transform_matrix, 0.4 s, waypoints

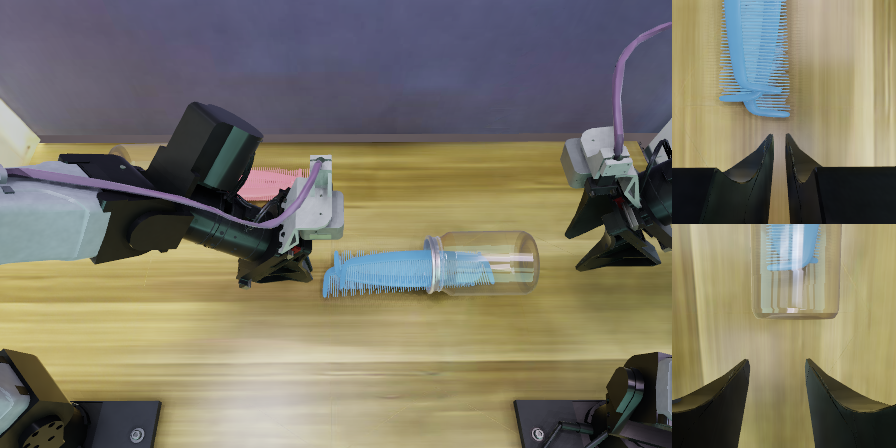R 186 -278 109, -1 64 -77, 100 -1 -2, 41. L 177 38 66, 1 -76 -65, -100 -1 0, 8. Camera -72 1 572, 53 0 -85, 0 -100 0
right matrix: 0.016 1.000 -0.011 0.186 0.765 -0.006 0.644 -0.278 0.643 -0.019 -0.765 0.109; gripper: 0.041
left matrix: 0.003 -1.000 0.009 0.177 -0.648 -0.009 -0.761 0.038 0.761 -0.004 -0.648 0.066; gripper: 0.008

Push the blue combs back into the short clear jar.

right matrix: 0.016 1.000 -0.007 0.192 0.767 -0.008 0.641 -0.274 0.641 -0.015 -0.768 0.077; gripper: 0.040
left matrix: 0.010 -1.000 0.006 0.183 -0.654 -0.011 -0.756 0.035 0.756 0.004 -0.654 0.027
